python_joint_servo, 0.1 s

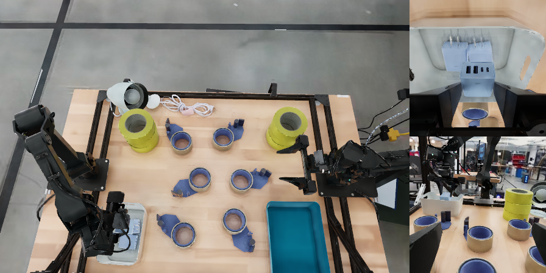R joints 8 3 1 2 4 -3, -17 -216 211, -5 100 0, 100 5 6, 80. L joints -59 79 47 -46 -17 -55, -198 287 98, -2 -34 -94, 100 -5 0, 44. Camera -305 20 1040, 42 1 -91, 2 -100 0
right.servo_j([0.139, 0.058, 0.023, 0.028, 0.067, -0.055])
right.gripper.move(0.080)
left.servo_j([-1.023, 1.379, 0.821, -0.802, -0.296, -0.959])
left.gripper.move(0.044)

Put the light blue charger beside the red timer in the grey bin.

left.servo_j([-1.028, 1.400, 0.799, -0.759, -0.298, -0.972])
left.gripper.move(0.000)
